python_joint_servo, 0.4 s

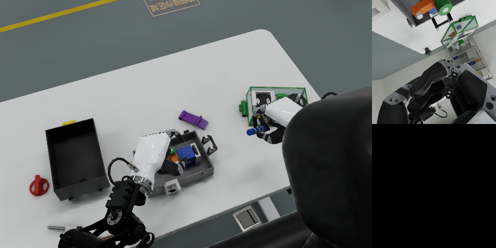R joints 28 -64 22 118 -102 -19 -29, 382 -196 169, 25 76 -60, 92 1 40, 15, tips -67 117 185, -76 159 203, -73 119 151, -92 124 140, -112 129 130. L joints -41 28 -13 -97 93 28 17, 395 0 183, -3 -90 -44, 89 -22 40, 33, tips 49 110 185, 52 180 196, 53 126 143, 74 131 135, 94 134 126. Camera -26 173 968, 51 -22 -83, -39 -92 0
right.servo_j([0.491, -1.117, 0.382, 2.067, -1.777, -0.330, -0.502])
right.gripper.move(0.015)
right.move_thumb(-0.067, 0.117, 0.185)
right.move_index(-0.076, 0.159, 0.203)
right.move_middle(-0.073, 0.119, 0.151)
right.move_ring(-0.092, 0.124, 0.140)
right.move_little(-0.112, 0.129, 0.130)
left.servo_j([-0.707, 0.492, -0.234, -1.692, 1.618, 0.486, 0.288])
left.gripper.move(0.033)
left.move_thumb(0.049, 0.110, 0.185)
left.move_index(0.052, 0.180, 0.196)
left.move_middle(0.053, 0.126, 0.143)
left.move_ring(0.074, 0.131, 0.135)
left.move_little(0.094, 0.134, 0.126)

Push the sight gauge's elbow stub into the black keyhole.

right.servo_j([0.424, -0.922, 0.400, 2.109, -1.891, -0.414, -0.702])
right.gripper.move(0.000)
left.servo_j([-0.684, 0.349, -0.270, -1.628, 1.753, 0.437, 0.330])
left.gripper.move(0.031)
left.move_index(0.052, 0.181, 0.196)
